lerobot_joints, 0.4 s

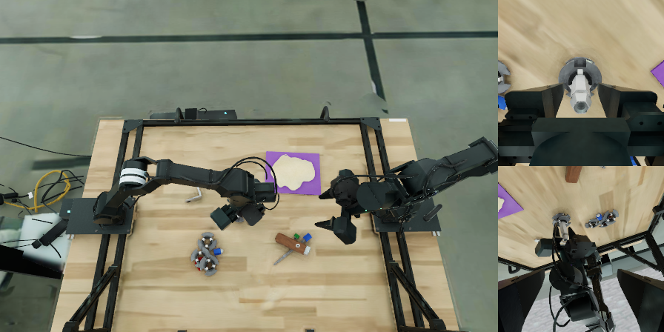R joints 22 58 61 -49 17 35, -56 -177 267, 2 72 -70, -94 26 24, 80. L joints -1 125 97 -62 -2 50, 14 42 57, 3 0 -100, 65 -76 2, 44. Camera -291 4 1042, 43 1 -91, -1 -100 -1
{"right_j1.pos": 22.0, "right_j2.pos": 57.8, "right_j3.pos": 60.6, "right_j4.pos": -49.0, "right_j5.pos": 16.6, "right_j6.pos": 35.4, "right_grip.pos": 100, "left_j1.pos": -1.4, "left_j2.pos": 125.1, "left_j3.pos": 97.5, "left_j4.pos": -62.1, "left_j5.pos": -2.1, "left_j6.pos": 50.3, "left_grip.pos": 55}

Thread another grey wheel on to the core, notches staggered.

{"right_j1.pos": 22.0, "right_j2.pos": 57.8, "right_j3.pos": 60.6, "right_j4.pos": -49.0, "right_j5.pos": 16.6, "right_j6.pos": 35.4, "right_grip.pos": 100, "left_j1.pos": -4.2, "left_j2.pos": 118.0, "left_j3.pos": 100.3, "left_j4.pos": -72.1, "left_j5.pos": -2.1, "left_j6.pos": 54.9, "left_grip.pos": 56}
